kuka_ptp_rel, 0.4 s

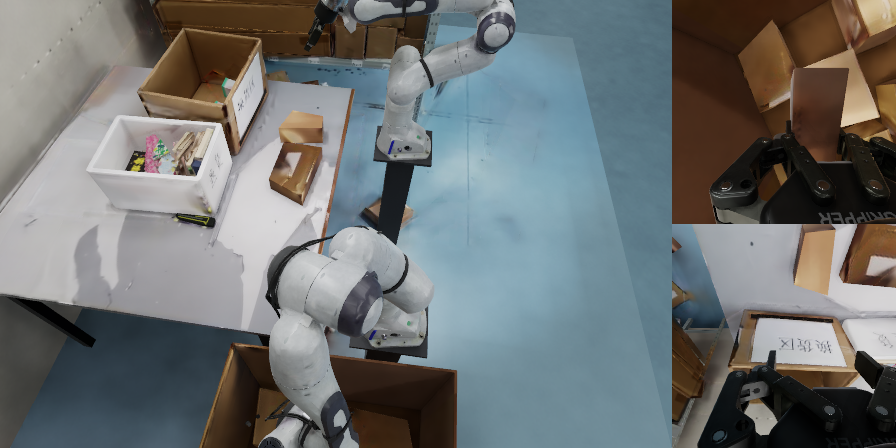R joints -2 -64 -9 -160 -4 126 -9, 349 -440 401, 49 1 -87, -2 100 0, 88. L joints 49 29 18 -141 7 155 84, 112 777 -55, -28 -13 -95, 40 88 -24, 44. Camera 59 884 1256, 8 -55 -83, -99 -14 0

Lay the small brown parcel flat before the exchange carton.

R: GRIP(88.2)
L: PTP_REL {A1 -3.28, A2 -14.50, A3 -1.73, A4 0.41, A5 -2.64, A6 -22.65, A7 -3.97}
L: GRIP(4.0)
